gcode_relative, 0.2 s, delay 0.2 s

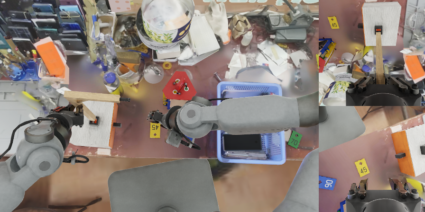R 389 -13 156, 22 31 -93, 49 79 38, 53. L 444 209 335, 53 -15 -83, 27 96 0, 18. Camera 177 11 1228, 24 -4 -97, -18 -98 0

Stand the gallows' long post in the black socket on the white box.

T1 G91 G1 X1.6 Y0.5 Z-1.1 A-0.4 B-2.0 C0.9 S53.6
T2 G91 G1 X-0.4 Y0.5 Z-0.7 A-0.1 B0.1 C0.0 S0.0
